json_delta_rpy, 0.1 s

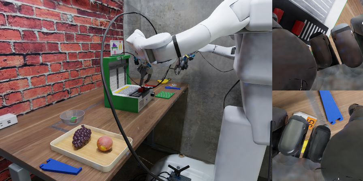R 382 -488 148, 8 35 -93, -50 82 26, 46, tips -23 -128 249, -21 -185 250, -3 -137 150, 18 -140 143, 34 -152 127. L 505 10 158, 47 4 -88, 9 -100 0, 73, tips -55 125 240, -55 210 239, -19 146 142, 0 150 131, 19 159 122. Camera 42 970 418, 45 -85 -28, -88 -47 0

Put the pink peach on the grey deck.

{"right": {"grip": 0.52}, "left": {"position": {"x": -4.7, "y": -0.3, "z": 6.4}, "rotation": {"roll": 0.6, "pitch": 0.0, "yaw": 3.6}, "grip": 0.81}}
